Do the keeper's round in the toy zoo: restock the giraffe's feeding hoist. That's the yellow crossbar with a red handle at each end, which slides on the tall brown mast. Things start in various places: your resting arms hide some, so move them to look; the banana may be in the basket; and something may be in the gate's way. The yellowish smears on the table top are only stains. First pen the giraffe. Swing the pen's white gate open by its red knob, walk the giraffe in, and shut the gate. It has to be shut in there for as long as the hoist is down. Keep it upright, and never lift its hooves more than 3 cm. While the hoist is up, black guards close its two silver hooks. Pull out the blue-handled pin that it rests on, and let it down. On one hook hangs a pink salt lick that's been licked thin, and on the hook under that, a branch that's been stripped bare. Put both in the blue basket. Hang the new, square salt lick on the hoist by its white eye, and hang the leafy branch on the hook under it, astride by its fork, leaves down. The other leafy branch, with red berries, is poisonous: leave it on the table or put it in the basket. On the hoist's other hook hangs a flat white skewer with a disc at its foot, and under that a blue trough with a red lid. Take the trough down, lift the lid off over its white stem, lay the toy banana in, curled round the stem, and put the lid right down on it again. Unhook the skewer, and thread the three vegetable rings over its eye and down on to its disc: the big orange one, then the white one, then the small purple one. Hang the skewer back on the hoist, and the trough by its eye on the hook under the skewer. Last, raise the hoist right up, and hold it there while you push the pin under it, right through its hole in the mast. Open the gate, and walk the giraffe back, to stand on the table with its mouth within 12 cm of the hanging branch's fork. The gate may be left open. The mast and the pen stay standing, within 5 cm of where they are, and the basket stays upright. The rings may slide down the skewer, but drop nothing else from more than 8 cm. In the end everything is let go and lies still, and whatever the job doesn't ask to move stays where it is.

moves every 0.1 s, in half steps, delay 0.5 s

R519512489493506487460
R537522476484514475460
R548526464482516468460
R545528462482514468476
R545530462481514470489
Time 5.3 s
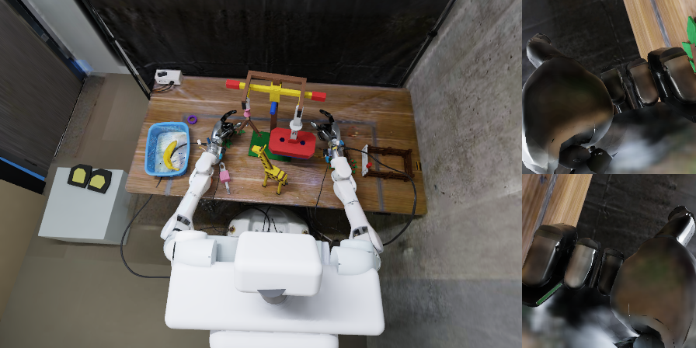C569 R562774422418487555452465420095e596757274 L471778424592482536475544586095e420755287

R544526463481514470500
R544526463482514468500
R544524466482514468500
R544526466482514468500
R543522468482514468500
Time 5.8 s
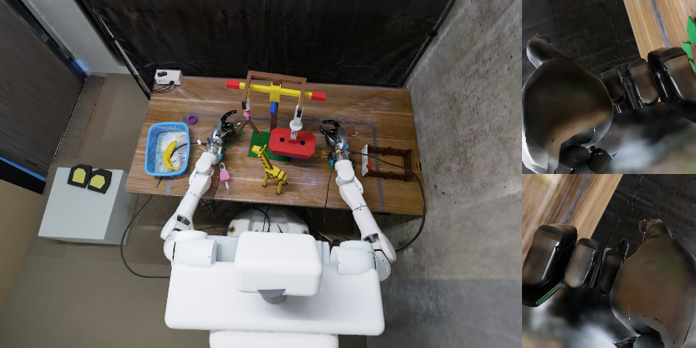C569 R572780416425513565435467432027e605753267 L471778424592482536475544586095e420755287

R542522469482514468500
R542522469483514469500
R541522471482516471500
R539522472481516470500
R537518476483514469500
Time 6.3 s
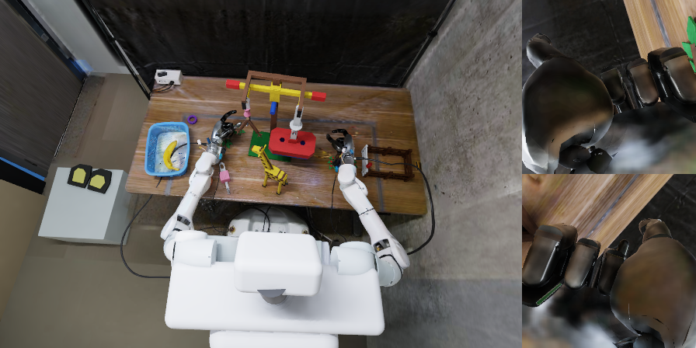C569 R584787408442543569419477447027e612749262 L471778424592482536475544586095e420755287

R536516477485514470500
R532518479485512473500
R525514484486510479500
R521512489489508481500
R511504496495506491500e477518507
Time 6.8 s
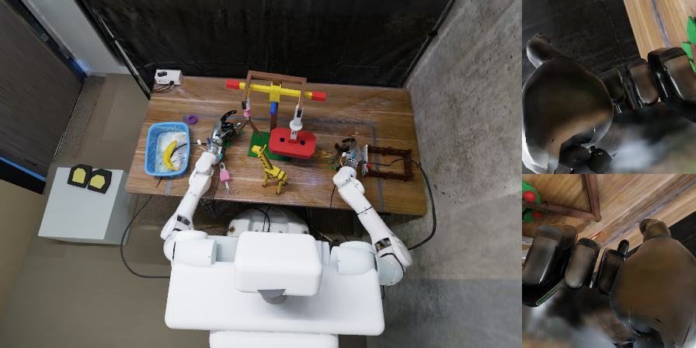C569 R596794400468568566408494462027e613747263 L471778424592482536475544586095e420755287

R508506496496504492500e478518503
R512510491495506493500
R511514489493506492500
R511508493495504491500
R508504496496504492500
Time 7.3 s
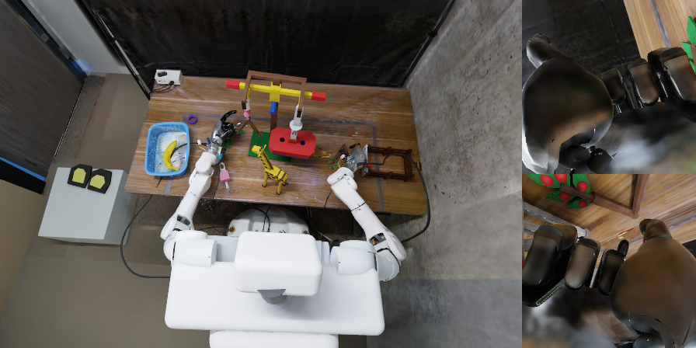C569 R604799395490580559405509471027e610749268 L471778424592482536475544586095e420755287

R509506495495504493500
R509506495495504493500
R507502498497502495500e483512499
Re485510496
R497504498
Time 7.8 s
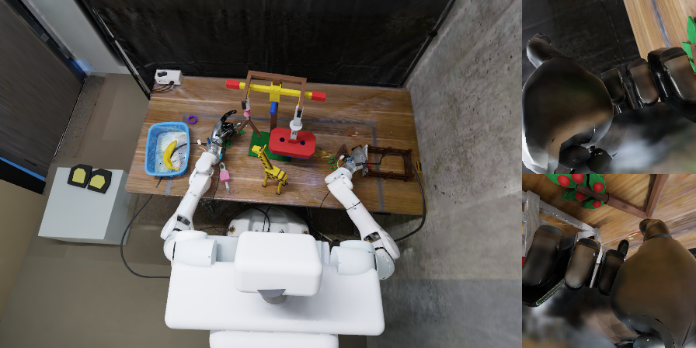C569 R607801392498583556404515475027e606752269 L471778424592482536475544586095e420755287

R498506496
R500504497
hold
hold
hold
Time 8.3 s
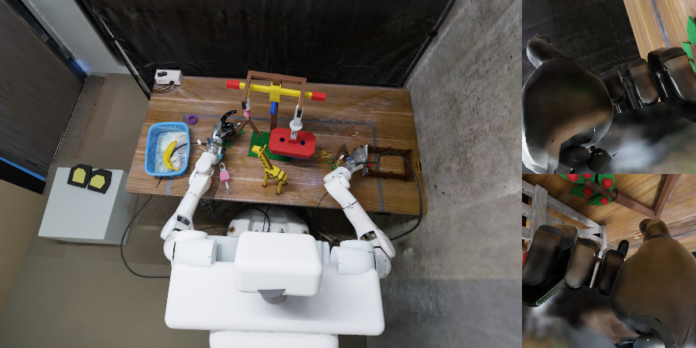C569 R609801392503584553405518476027e603754270 L471778424592482536475544586095e420755287

hold
R505512507500510500500
R510522510500520500500
R503536512502514501500
R499544512502506501500
R503544502e472514496
R499536502e474514495
R496524499500500500486
R500516497500500500486
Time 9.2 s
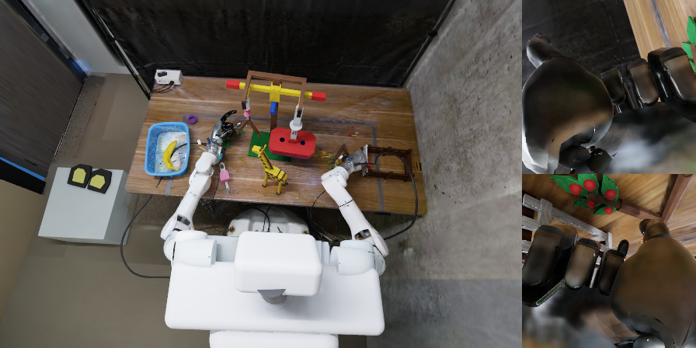C569 R610805392507585553403518483027e598756272 L471778424592482536475544586095e420755287

R502506497500500500482
R502504497498500499488
R501504496498500499492
R500504497498500499492
R501504498498500499492
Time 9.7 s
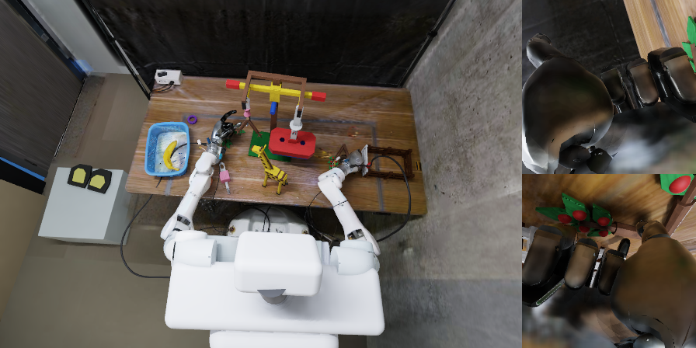C569 R609813394507584553403518485017e593759272 L471778424592482536475544586095e420755287

R501480498
R501458498
R500440503
R502432507
R502456507e500498503
R501478508e496502502
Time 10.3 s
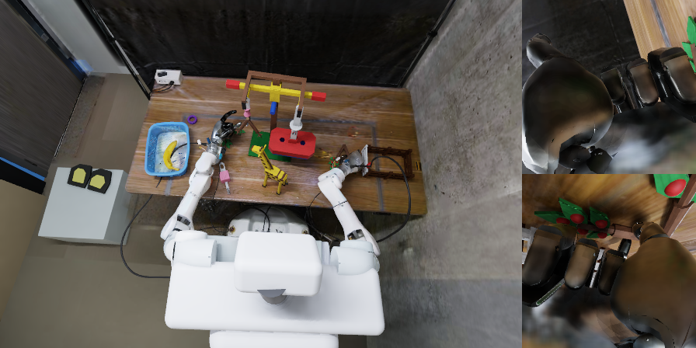C569 R610813393508585553403518485012e593759272 L471778424592482536475544586095e420755287

R500496503
hold
hold
hold
R488500529500492500492
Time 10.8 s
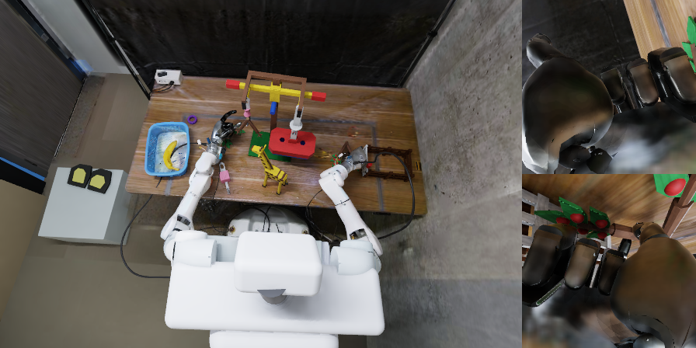C569 R610803393508585553403519485012e595758273 L471778424592482536475544586095e420755287

R475502554502482501492
R472498572503478500492
R478496574501478498492
R476496576500478497492
R476492576502478497492
R476492576502478497492
R478494574501478498492
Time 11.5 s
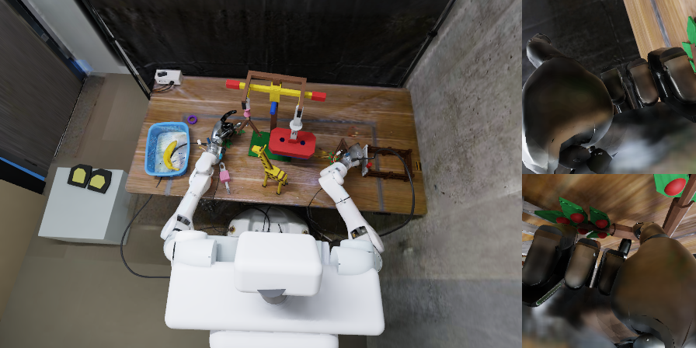C569 R606804399503585553404517478011e596756276 L471778424592482536475544586095e420755287

R479494575501478498492
R481492576502478497492
R481492576502480497492
R479492575502480497492
R476492576502478497492
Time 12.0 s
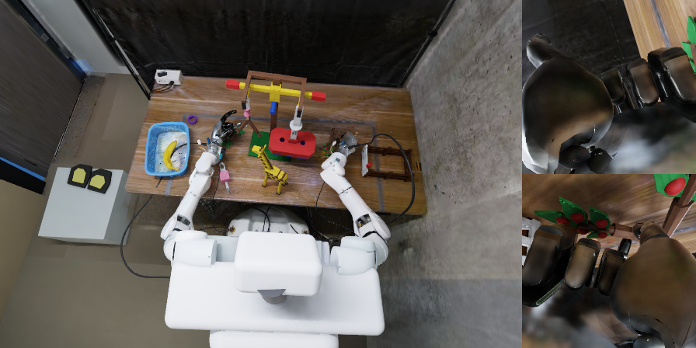C569 R598806416491585553410516459011e600750286 L471778424592482536475544586095e420755287

R479492570501480498492
R484492559501484498492
R486490550501488498492
R493492532501494498492
R496502522503496500492
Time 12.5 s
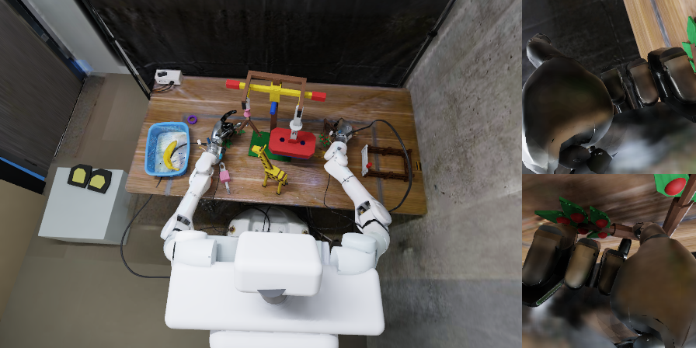C569 R591807433481584550420517442011e600744297 L471778424592482536475544586095e420755287

R495512516503496500492
R497516513
R497510513500496497492
R495506513
R498506509
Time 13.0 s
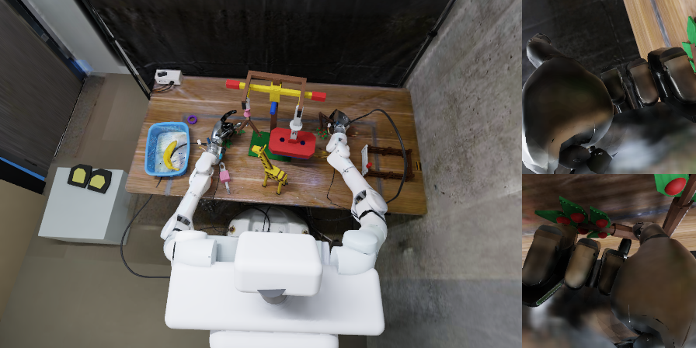C569 R588807444476584548427517434011e596740305 L471778424592482536475544586095e420755287

R498510506
R499510504
R500504503
R499498504
hold
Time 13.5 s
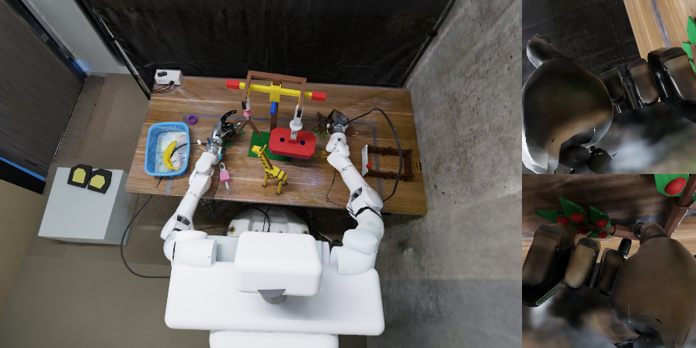C569 R587811446475584548429517432011e592739308 L471778424592482536475544586095e420755287

hold
hold
hold
R502498501500500500519
R502498501502500501519
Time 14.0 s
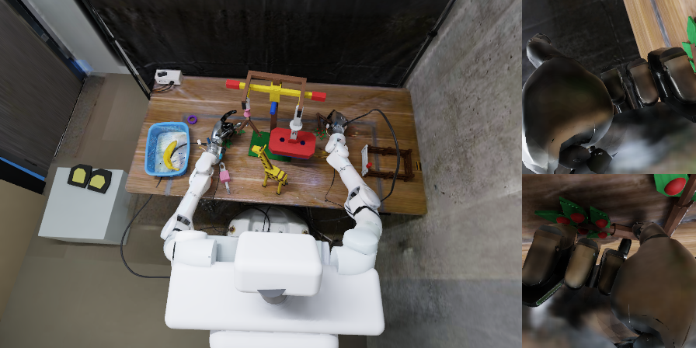C569 R587813447475584548429518432011e590740309 L471778424592482536475544586095e420755287

R502498501502500501513
hold
hold
hold
hold
R501474498
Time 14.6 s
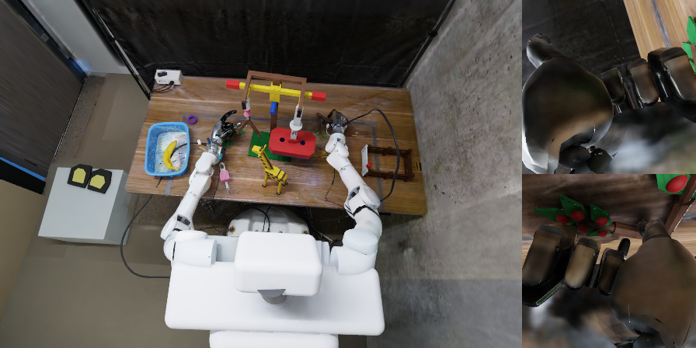C569 R586813447475584548429518432023e591739309 L471778424592482536475544586095e420755287

R501446498
R515426481502500501524
R532426462502500504524
R548452446501500506513
R551472441501500506500
R549482437501500506500
R534490453
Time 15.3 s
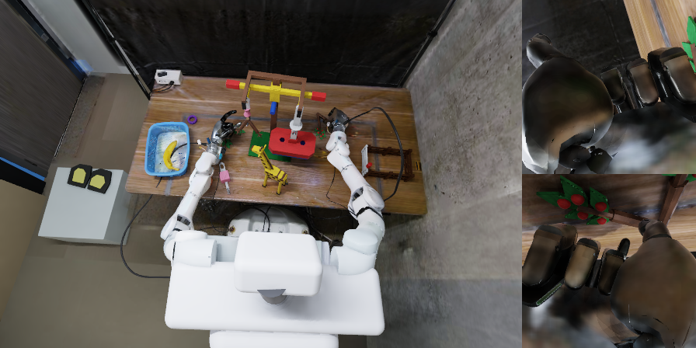C569 R586806446475584548429518432030e595739307 L471778424592482536475544586095e420755287

R537490453499500502500
R535484446501500506500
R548482439501502506500
R537492453
R533494452499500502500
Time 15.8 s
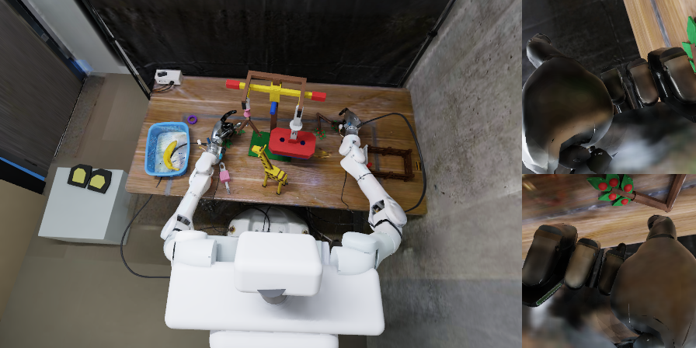C569 R596795435470582550428515432046e611737293 L471778424592482536475544586095e420755287

R532488443501500506500
R545486433501500506500
R534494450
R532498449499500502500
R528490441499500504500
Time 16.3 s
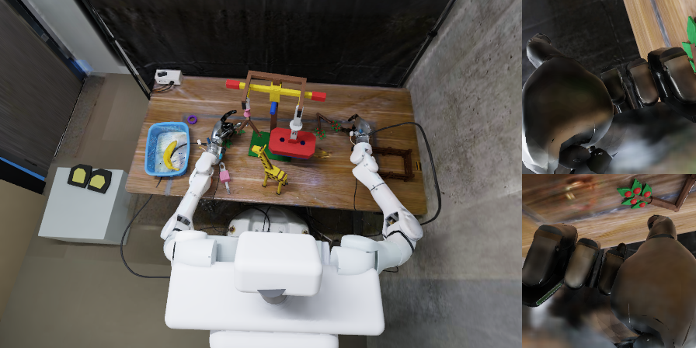C569 R604791424467580550427512433046e620733282 L471778424592482536475544586095e420755287

R540490430499502504500
R529498447
R524504443499500502500
R523498434499498504500e513470441
R532496423498500503500e509470431
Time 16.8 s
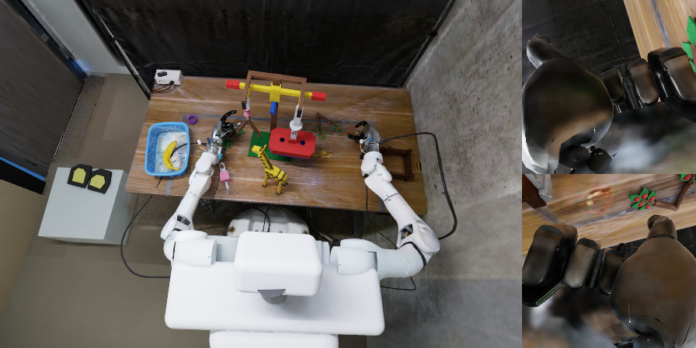C569 R611787412463577552426509433046e627727270 L471778424592482536475544586095e420755287

R522510439
R515516433495500506500
R514504427497500508500e494508424
R520502422498500506500e486520410
R517510437498502506500
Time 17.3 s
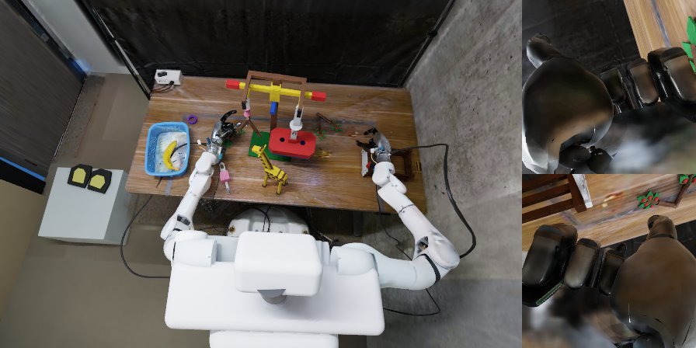C569 R618782399460574553426508434046e632717258 L471778424592482536475544586095e420755287

R513506447499502504500
R505500455499500504500
R505502458
R504502465499502504500
R502500471
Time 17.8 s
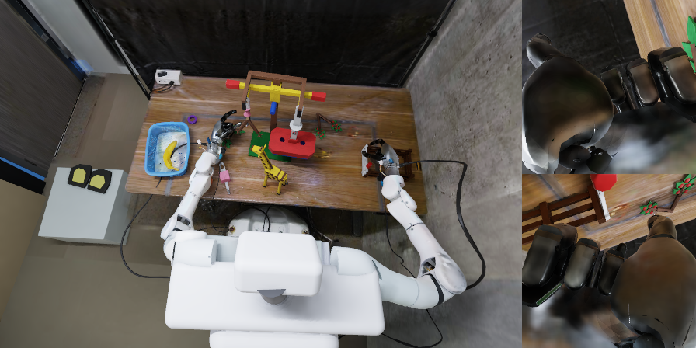C569 R623781384457573553425504433046e631716242 L471778424592482536475544586095e420755287

R501500476
R500500480
R501500483
R501500483500498503500
R501498483
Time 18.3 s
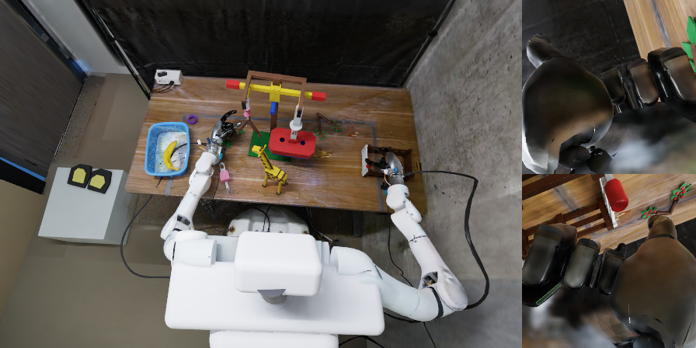C569 R624780375455571553425501434046e630717233 L471778424592482536475544586095e420755287

R503502487
R501502493
hold
hold
hold
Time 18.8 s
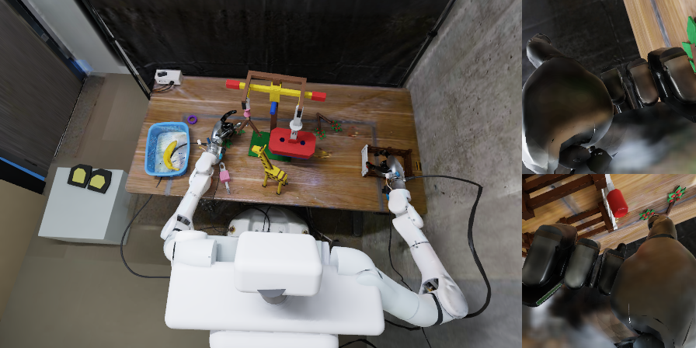C569 R624780371453570553425500434046e628717228 L471778424592482536475544586095e420755287

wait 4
R500522500
R501544498
R501550498
R502540501
R501528506
R502524504
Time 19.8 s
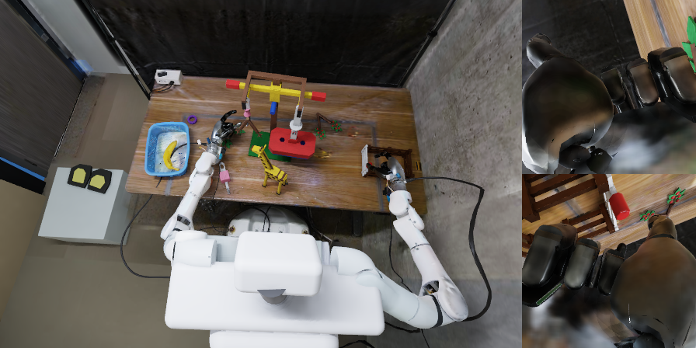C569 R625780370453570553425500434047e628717227 L471778424592482536475544586095e420755287

R500512503500502500460
R500502503500502500460
R499496504500500500477
R499496504500500500486
R499498504500500500486
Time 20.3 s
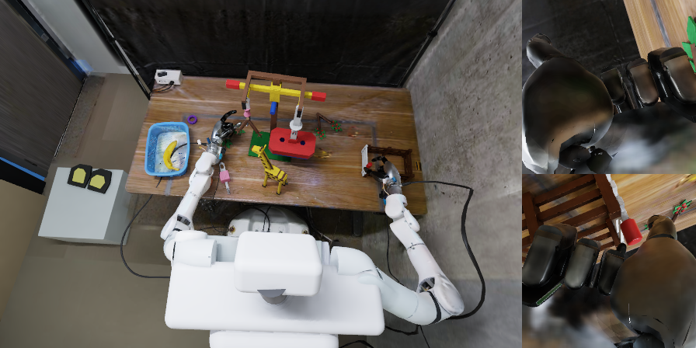C569 R625790369453571553425500434047e628719229 L471778424592482536475544586095e420755287

R499498504502500501486
R470498512
R443496521
R445496518
R447496525
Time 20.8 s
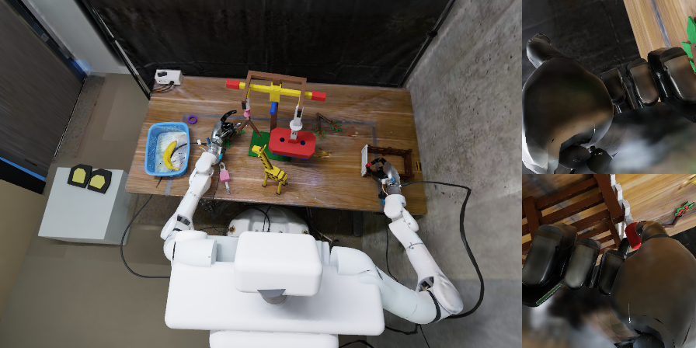C569 R625791369454571553425500434017e628720230 L471778424592482536475544586095e420755287

R442496536
R451496533
R455496541
R452496551
R462496542
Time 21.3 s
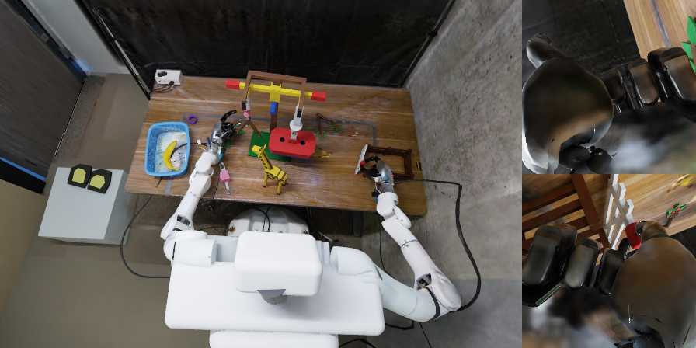C569 R617791372454571554424500435017e628721233 L471778424592482536475544586095e420755287

R469494549
R466496563
R472494552
R482494552
R487496556
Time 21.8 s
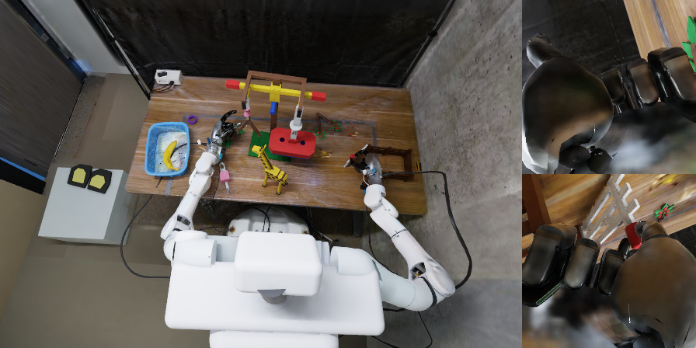C569 R606791380454571554424500435017e628725241 L471778424592482536475544586095e420755287

R487494556
R492494537
R497494530
R498496529
R499496530
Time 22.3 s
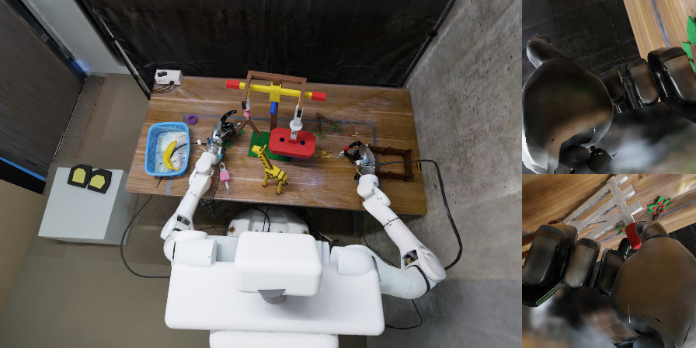C569 R601791392454571553424500434017e627730251 L471778424592482536475544586095e420755287

R500496526
R498496522
R500496520
R500496520
R498496519
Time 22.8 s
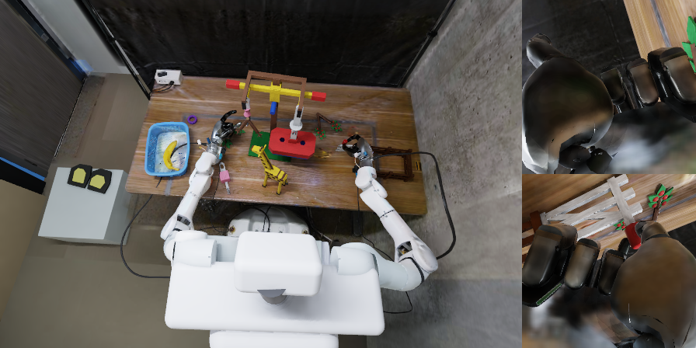C569 R601791400454571553425500434017e625733258 L471778424592482536475544586095e420755287

R498496516
R497496510
R496496505
R496496502
R496496502
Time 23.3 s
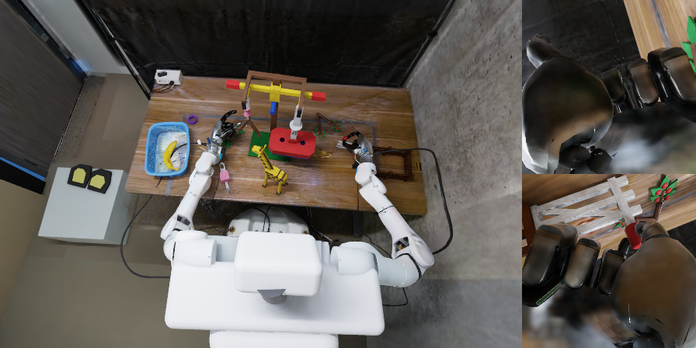C569 R601791404454571553424500435017e624735261 L471778424592482536475544586095e420755287

R496496502
R496496502
R496496502
R496496502
R496496502
R496496502
R496498502
R496498502
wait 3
R500498500501500498531
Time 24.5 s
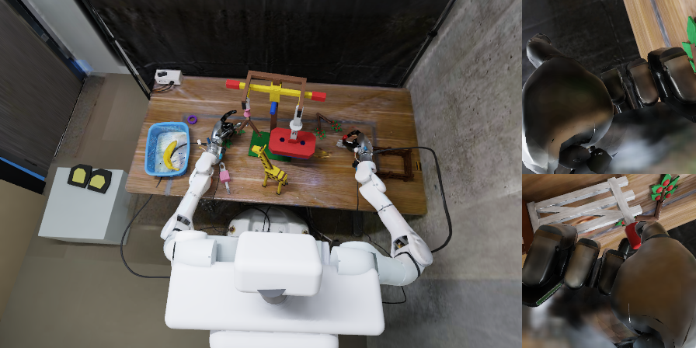C569 R601791405454571553424500435017e623735263 L471778424592482536475544586095e420755287

R500498500501500498531
R502498501500500500523
R508506499498502499505
R510508497
R511508496
R511508496
R506474489495498496521
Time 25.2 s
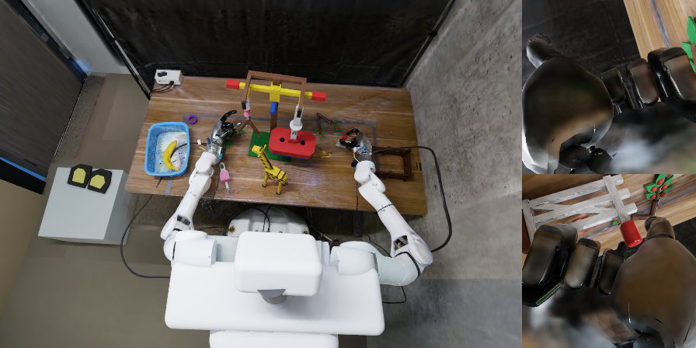C569 R599790406453570554425500434040e623735263 L471778424592482536475544586095e420755287

R502442481495496493521
R490446461494486485511
R478480440489480479500
R487512449488486486500
R487518449488486486500
R480518438488482483500e511472473
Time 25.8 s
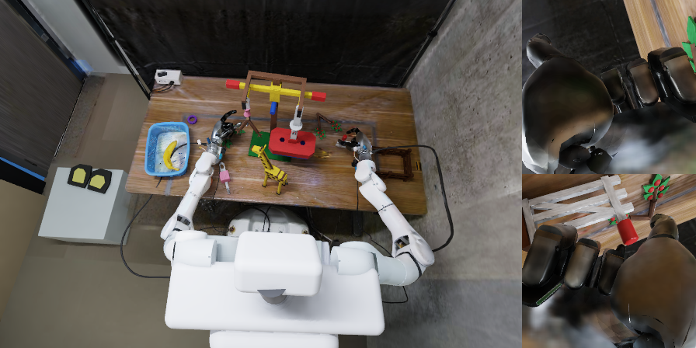C569 R599786405453571552426500433057e625733262 L471778424592482536475544586095e420755287

R479514443489484481500e505482471
R477518442490486484500
R469516435490486484500
R468514434491484483500e503486470
R465516434492484481500e499500469
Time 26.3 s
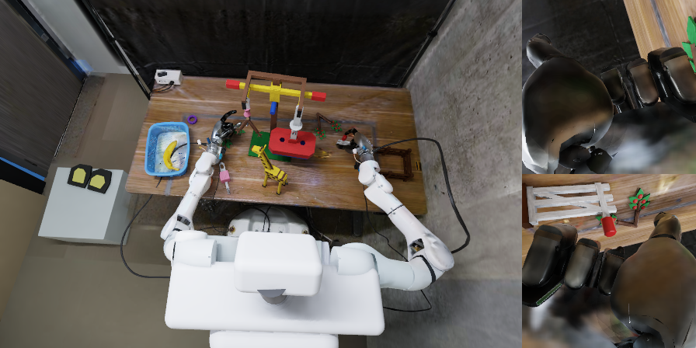C569 R593780395455579541437505422062e631721258 L471778424592482536475544586095e420755287

R462514435492488484500
R458510434492488484500
R475510455494492488500e496506482
R473508456494492488500e495514481
R465506450494494488500
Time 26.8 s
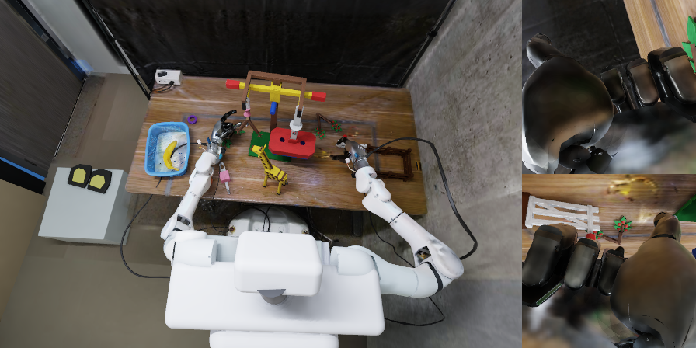C569 R584780381462587530451508413062e632716253 L471778424592482536475544586095e420755287

R449500442497490485500
R466506459497492490500
R465504460497494490500e497510500
R465502454498496486500e496516512
R443496450498492486500
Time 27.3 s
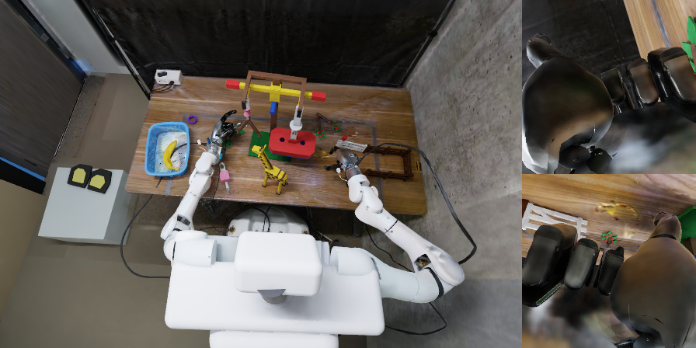C569 R574780369470593523460510409062e632716248 L471778424592482536475544586095e420755287

R462496470500494490500
R463488476503494490500e494526533
R457486471504498485500e481556544
R434488458501496488500
R450488473503498492500e469570537
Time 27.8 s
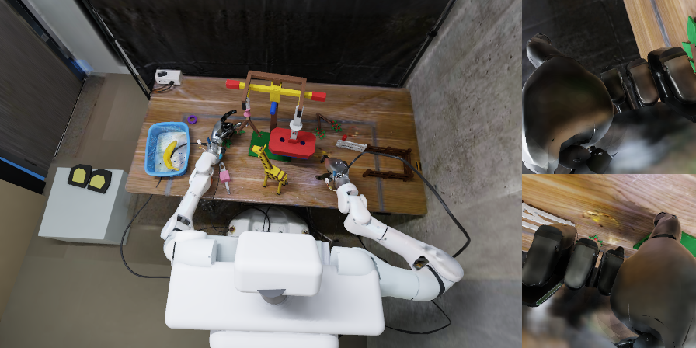C569 R563780358479596520467512407062e632717250 L471778424592482536475544586095e420755287

R438482472505500491500e444604522
R429484467505502491500
R421486461504502488500e387646472
R435492467503504490500e400618460
R436494468503510492500e373620441
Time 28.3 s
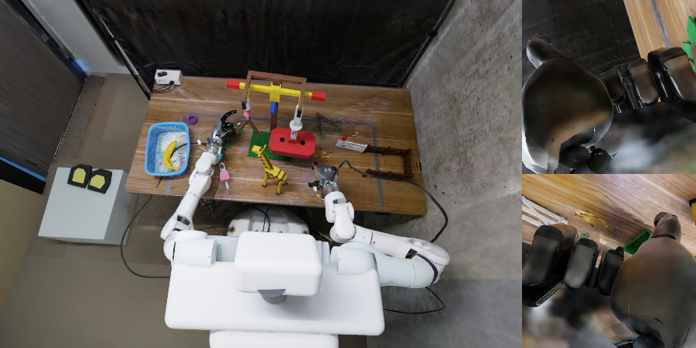C569 R554778350488597521472518406062e629725258 L471778424592482536475544586095e420755287

R433492475504514495500
R428488482504514495500
R450498486501508498500e393548439
R450494502504510501500e382536436
R454490510507520501500
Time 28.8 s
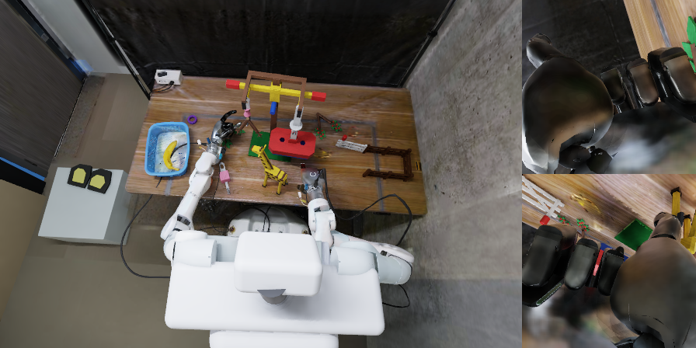C569 R541771346498596528475527407062e612747257 L471778424592482536475544586095e420755287

R445488512506520502500
R459496506502510501500e420508483
R482502501e471502498 Le500500500
R488500506502508501500
R480494515506510499500
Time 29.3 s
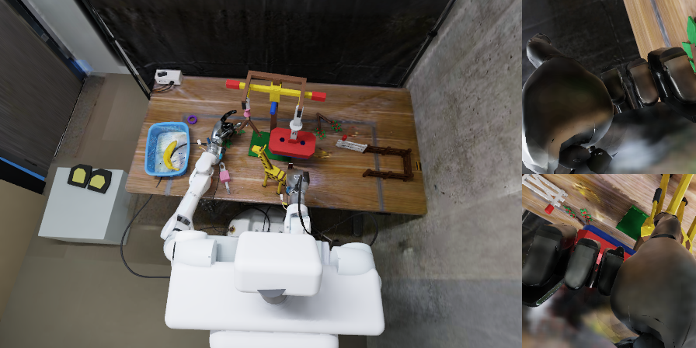C569 R528766345507593535467535412062e584764245 L471778424592482536475544586095e420755287

R481498511504506501500e474502517 Le500500500
R484498510503506502500
R487496513504508501500
R486496512503506500500
R491500505e489500517 Le500500500
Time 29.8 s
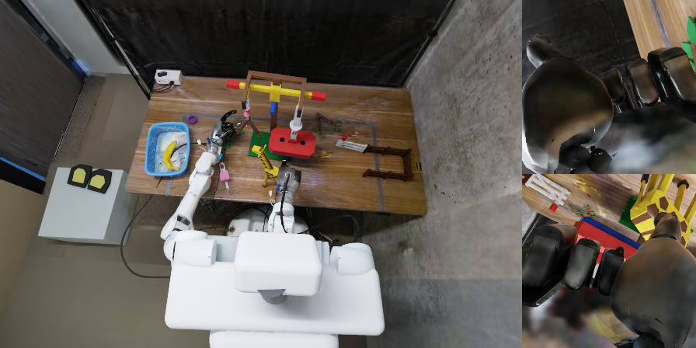C569 R521764347510592538459538417062e567766244 L471778424592482536475544586095e420755287

R491500505502504501500
R491496508503506500500
R488498509503506500500
R492500504e493500515 Le500500500
R492502504
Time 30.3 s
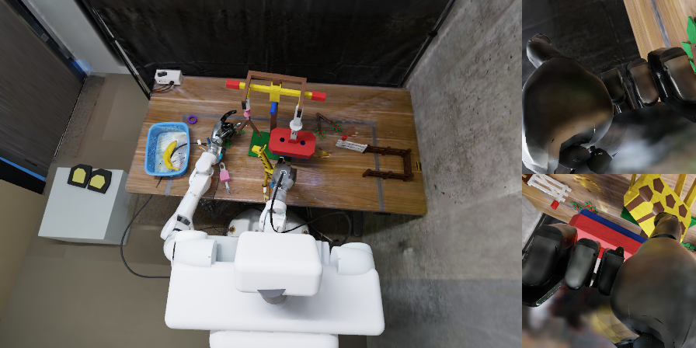C569 R518762350511591540455540420062e560767247 L471778424592482536475544586095e420755287

R495498506503502500500
R498502503
R497504500
R498504499
hold
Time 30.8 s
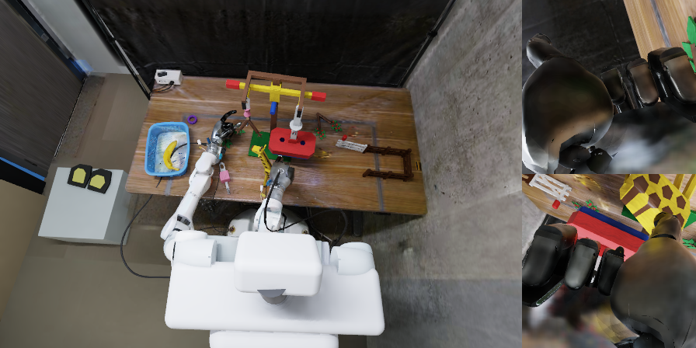C569 R516761352512590541452542423062e557766250 L471778424592482536475544586095e420755287

hold
hold
hold
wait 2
R499528502
R498548503500502500500
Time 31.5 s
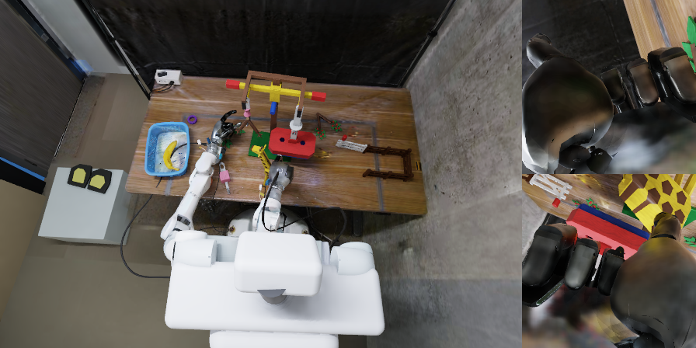C569 R515761352513590542452542423062e556766251 L471778424592482536475544586095e420755287

R497546500e498498483
R498536499e496498482
R500536497
R501534498
R502526501
R502522501
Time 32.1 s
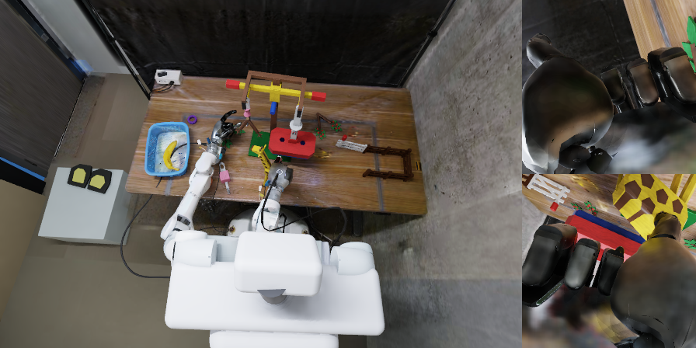C569 R515765353513590543451543424062e557767251 L471778424592482536475544586095e420755287

R500518500e496498489
R500510500e493498489
R501508498497502500460
R503506500497502500460
R503504500498500499461
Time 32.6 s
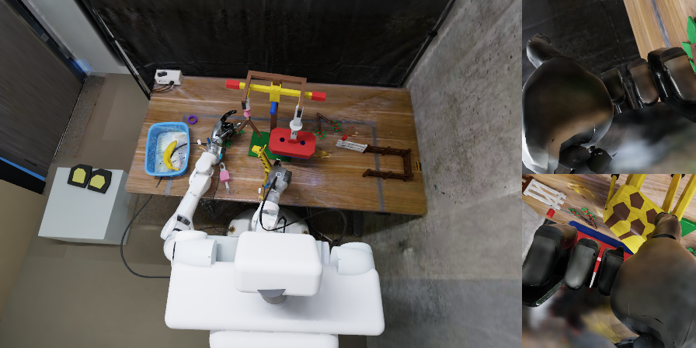C569 R515773353513590542451542424062e557766248 L471778424592482536475544586095e420755287

R501504498498500499462
R501504498498500499462
Re509502512 Le500500500
R503494500
R500492503e504500508 Le500500500
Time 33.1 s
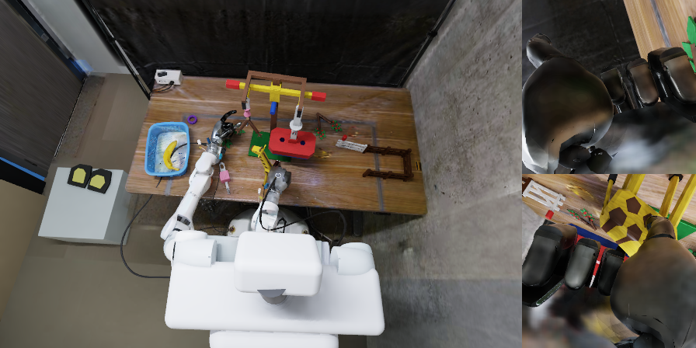C569 R515774353513590542451543424042e557766247 L471778424592482536475544586095e420755287

R500484503e497500500
R502486501
R503488502
R503494502
R503494502
